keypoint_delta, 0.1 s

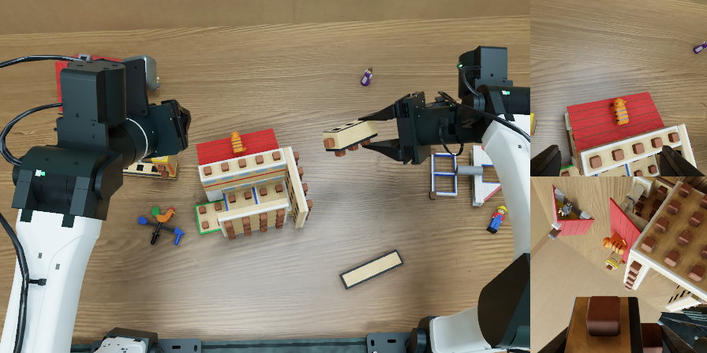R 172 668 319, -80 57 18, 21 56 -81, 43. L -137 587 300, 27 73 63, 94 -34 -2, 50. Camera 906, 0 94 34, 100 0 0

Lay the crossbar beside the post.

R500468482488478471463431538 L549486510534483485532500498
